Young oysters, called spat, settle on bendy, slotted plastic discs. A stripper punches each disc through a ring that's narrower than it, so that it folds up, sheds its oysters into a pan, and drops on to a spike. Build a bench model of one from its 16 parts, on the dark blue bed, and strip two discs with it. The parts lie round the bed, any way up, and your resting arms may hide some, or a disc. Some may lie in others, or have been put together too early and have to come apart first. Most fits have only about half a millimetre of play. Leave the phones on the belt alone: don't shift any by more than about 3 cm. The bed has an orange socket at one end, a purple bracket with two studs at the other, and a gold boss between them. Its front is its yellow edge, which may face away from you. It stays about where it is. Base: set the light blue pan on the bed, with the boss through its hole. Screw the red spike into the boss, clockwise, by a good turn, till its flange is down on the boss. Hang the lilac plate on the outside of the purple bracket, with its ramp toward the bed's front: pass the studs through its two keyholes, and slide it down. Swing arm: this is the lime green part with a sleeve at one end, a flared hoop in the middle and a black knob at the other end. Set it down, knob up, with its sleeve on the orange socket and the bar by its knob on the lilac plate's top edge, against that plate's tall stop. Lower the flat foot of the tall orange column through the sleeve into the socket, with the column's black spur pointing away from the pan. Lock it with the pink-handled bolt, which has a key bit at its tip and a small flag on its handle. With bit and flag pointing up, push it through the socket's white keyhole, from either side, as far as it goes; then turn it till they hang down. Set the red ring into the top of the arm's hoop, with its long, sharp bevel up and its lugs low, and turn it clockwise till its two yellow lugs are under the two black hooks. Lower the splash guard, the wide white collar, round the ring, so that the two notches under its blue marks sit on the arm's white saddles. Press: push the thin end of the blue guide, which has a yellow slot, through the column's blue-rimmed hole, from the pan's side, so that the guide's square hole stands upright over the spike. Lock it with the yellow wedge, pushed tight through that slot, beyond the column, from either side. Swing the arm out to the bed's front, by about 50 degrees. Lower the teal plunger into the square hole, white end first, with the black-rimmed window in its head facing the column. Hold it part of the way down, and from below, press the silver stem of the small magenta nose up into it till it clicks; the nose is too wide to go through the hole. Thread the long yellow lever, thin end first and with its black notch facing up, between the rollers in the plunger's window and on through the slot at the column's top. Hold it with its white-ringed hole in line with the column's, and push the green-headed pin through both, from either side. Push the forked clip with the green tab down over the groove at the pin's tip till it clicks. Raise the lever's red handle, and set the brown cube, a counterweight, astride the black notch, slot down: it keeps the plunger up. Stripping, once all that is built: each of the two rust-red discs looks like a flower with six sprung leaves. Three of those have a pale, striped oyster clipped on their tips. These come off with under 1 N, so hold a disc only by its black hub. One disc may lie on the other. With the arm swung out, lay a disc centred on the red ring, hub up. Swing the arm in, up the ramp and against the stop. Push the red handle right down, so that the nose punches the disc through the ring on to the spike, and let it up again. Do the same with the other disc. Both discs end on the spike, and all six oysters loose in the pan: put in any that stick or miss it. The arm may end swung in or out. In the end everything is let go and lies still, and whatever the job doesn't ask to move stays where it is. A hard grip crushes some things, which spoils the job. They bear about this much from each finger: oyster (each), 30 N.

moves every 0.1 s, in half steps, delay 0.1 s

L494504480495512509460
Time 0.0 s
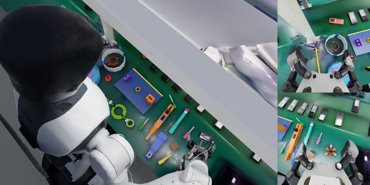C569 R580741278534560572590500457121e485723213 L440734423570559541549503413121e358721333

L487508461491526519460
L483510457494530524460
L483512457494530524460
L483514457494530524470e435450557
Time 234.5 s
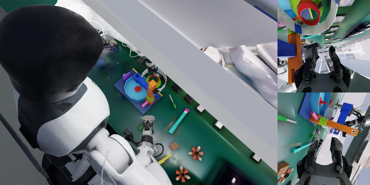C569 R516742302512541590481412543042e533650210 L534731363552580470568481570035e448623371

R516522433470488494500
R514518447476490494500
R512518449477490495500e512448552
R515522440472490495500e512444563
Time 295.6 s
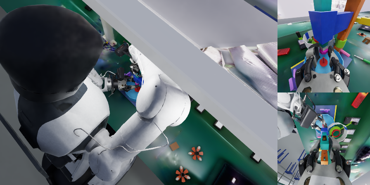C569 R499714359487598512571501570026e517612285 L503751358600503506506498400028e392702398

L499502501501500501509
hold
hold
hold
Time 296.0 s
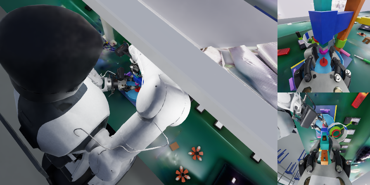C569 R499714359487598512571501570026e517612285 L502751358600504506506498400037e391701398

hold
L482500499
L467500497
L465502497
L480502498
L484500496
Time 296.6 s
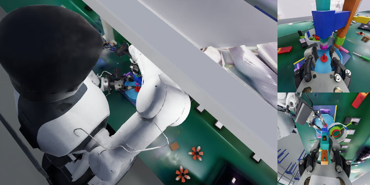C569 R499714359487598512571501570026e517612285 L497751358600504506506499400037e388701399

L481498496
L481502496
L486502498
L487500499
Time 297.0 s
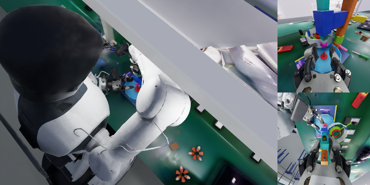C569 R499714359487598512571501570026e517612285 L494750358600504506506499400037e386700399

L487500499
L489500498e483504495
L489502498e481504494
L492502500
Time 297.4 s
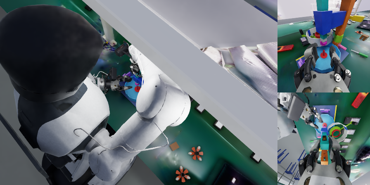C569 R499714359487598512571501570026e517612285 L492750357600504506506499400037e384700399

hold
hold
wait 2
R500508500 L473502511497494509495
R500518500 L446504526498490517495
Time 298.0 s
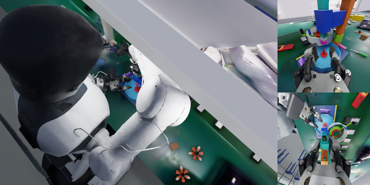C569 R499714359487598512571501570026e517612285 L490750358600506508508498400036e381698399

R501524499 L433506531498488523500
R500526497 L433504531496488521500
R500524497 L434504529498490520500
R500526497 L435508532498488520500
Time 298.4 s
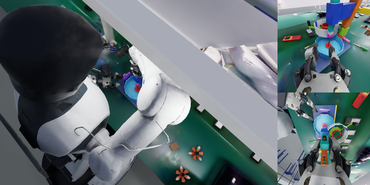C569 R499718359487598512571501570026e517613286 L476752364597521515516498401033e371690401

R500522497 L435506532496488521500
R500516497 L433506531495488523500
R500514497 L435506532495488520500
R500510497500500500514 L435506532495488520500
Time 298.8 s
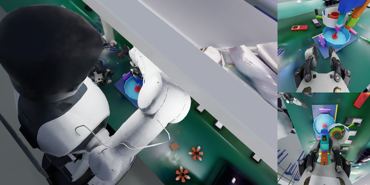C569 R499721359487598512571501570026e518614288 L462753371591536522524498403033e361681400

R500506497500500500512 L433508531495490520500
R500504500500500500510 L436508530495490520500
R501492499 L435508532495488520500
R504480496 L435508532494488519500
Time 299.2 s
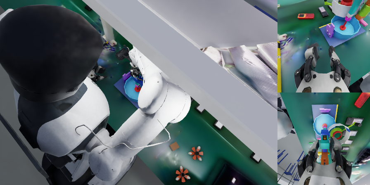C569 R499721359487598512571501570036e518614287 L449755377582550527532499405033e352670397

R506470497 L436510530492488520500
R504470498 L435510532494488521500
R504470498 L435508532494488519500
R504470498 L435508532494488519500
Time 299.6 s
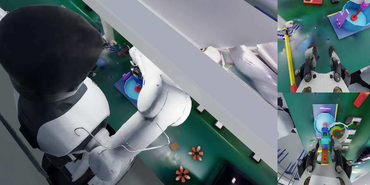C569 R500716358487599511571501570036e517612284 L435758383572563530540499408033e344660392

R503458497499490499500 L435510532492488520500
R500444497497480497500 L436510533492488517500
R500436500498476496500 L437510535492488517500
R497458486500476494500 L436512533491488519500
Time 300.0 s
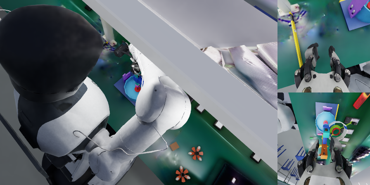C569 R500706356488599507562502579036e516609281 L422761389560574531547499412033e338650385

R491482472500476494500 L435512535492488517500
R486492459497476494500 L436512536494488519500
R487514461497476494500 L435514535491488519500
R490538464498474496500e532518492 L436516533489488517500
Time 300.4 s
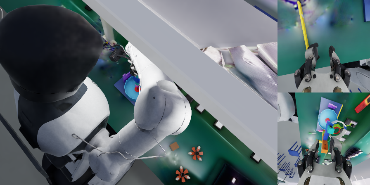C569 R498704350492600505547500588036e517608278 L408763394547584529555499416033e335644380

R490550461497474497500e538526497 L435516538492488517500
R487552464497476497500 L437520535492490517500
R489552465496476496500 L437524535489490517500
R489554465496476496500 L439526533489488517500
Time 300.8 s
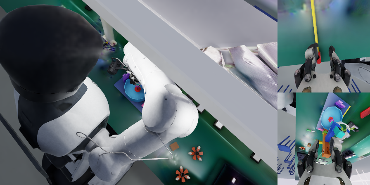C569 R497714343496600501530500596036e522612278 L395768400533591525561499421033e334642377

R490558464498474496500 L464514524495492509500
R490564461498470496500 L492504509
R490552466497476497500
R490552466497478497500
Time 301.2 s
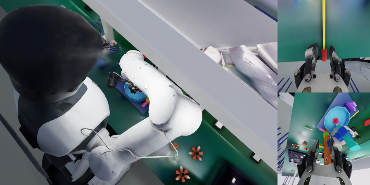C569 R496725336500600500510500599036e526616280 L390770403529593523564500423033e335642377

R495560465500474494500
R493554463497476497500
R493554463497476497500
R497560462500474494500
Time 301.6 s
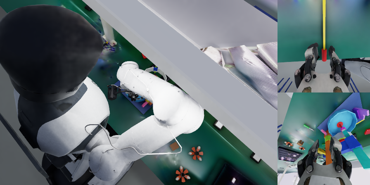C569 R496736331505600501492499600036e529622282 L390770403529593524564500423033e335642377

R495554462498478496500
R496552461498476496500
R499558460501472496500
R494552459499478499500
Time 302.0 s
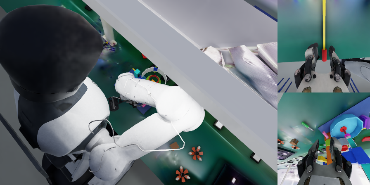C569 R496747324509599504473499596036e532628285 L391770403529593524564500423033e335642377

R496552458497478497500
R501558458500472494500
R500552456498476496500
R501550455500478497500
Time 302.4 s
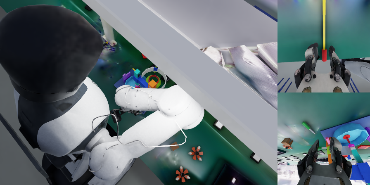C569 R496757317512599506456500590036e534634289 L391770403529593524564500423033e335642377

R506554453501474496500
R503548450498478496500
R507544449500476497500
R511542450503474497500
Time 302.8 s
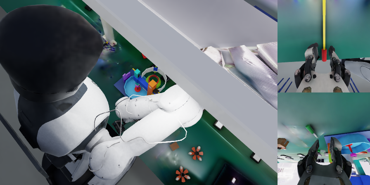C569 R498766310514598512440499580036e535640291 L391770403529593524564500423033e335642377

R511538447500480497500
R505522466499490499500
R506514473499490499500
R508512474501488499500
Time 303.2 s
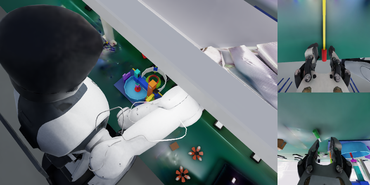C569 R500771304515598515432499573036e536644292 L391770403529593524564500423033e335642377

R509512470500490500500
R508510474500490500500
R506508479500492500500
R504506481
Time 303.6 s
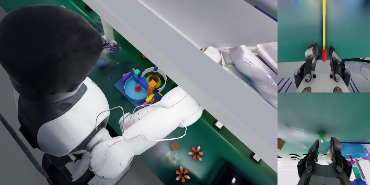C569 R503773299514598517426499568036e536645292 L391770403529593524564500423033e335642377

R504504484499496499500
R502504486500496500500
R501506487500494500500
R502506486
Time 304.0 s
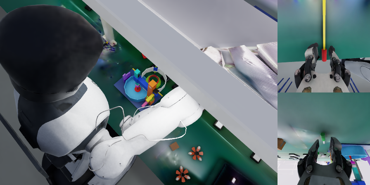C569 R504773297515597518424500565036e536645292 L391770403529593524564500423033e335642377

R500504489
R498502493
R497502497
R497502497
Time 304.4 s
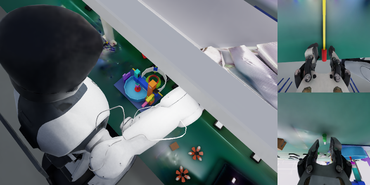C569 R504774296515597517424500565036e536646292 L391770403529593524564500423033e335642377

R497502497
R497502497
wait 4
R500506500499498501500
R500512500497496503500
R503516503
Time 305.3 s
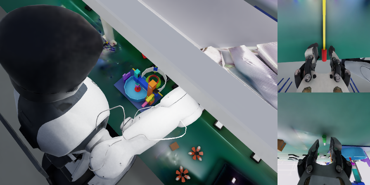C569 R503775296513598517423499564036e536647293 L391770403529593524564500423033e335642377

R503514503
R501512501
R501512501
R503512503
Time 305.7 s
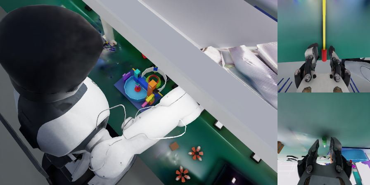C569 R504778296513598516423499564036e536649294 L391770403529593524564500423033e335642377

R503512503
R501508501
hold
hold
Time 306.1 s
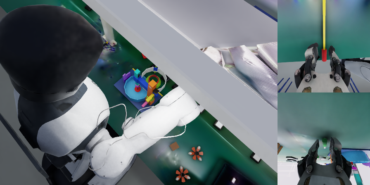C569 R504779297513598516423499564036e536650294 L391770403529593524564500423033e335642377

hold
hold
R500500500500500500464
R500500500500500500464
R500500500500500500476
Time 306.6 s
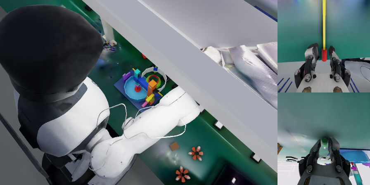C569 R504779297513598516423499563016e536650294 L391770403529593524564500423033e335642377

R500500500500500500485
R500500500500500500485
R500500500500500500485
R500492500
R500486500
R500470500
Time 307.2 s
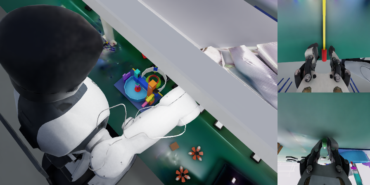C569 R504778296513598516423499563016e536648294 L391770403529593524564500423033e335642377

R501460501
R502472504
R502490504
hold
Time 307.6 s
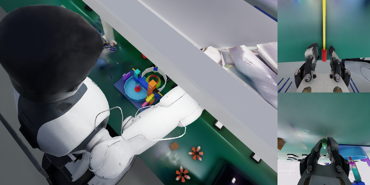C569 R504773297513598516423499563016e536644292 L391770403529593524564500423033e335642378

hold
R474508516506500514490 L503500503492500512500
R449516531514498526490 L506498505482500522500
R463514522509500520490 L513494509489502515500
R465508520509500522490 L510494510
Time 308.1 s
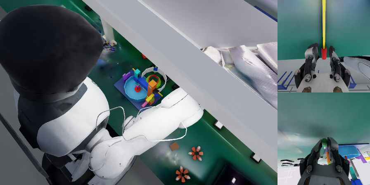C569 R498775301501598522423487562016e537646290 L391770404519597516564500423033e335643379

R452504531515500531490
R460492531518502531490
R467480527518504531490
R488462524522506529490
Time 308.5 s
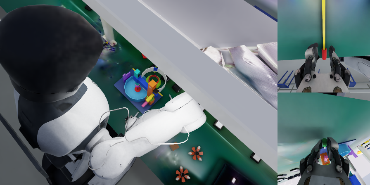C569 R487774307478591534429461559016e540646285 L391769404519597516563500423033e335644379

R504450525524508528490
R519440521523510525490
R526434522523510522490
R523458513515508514490
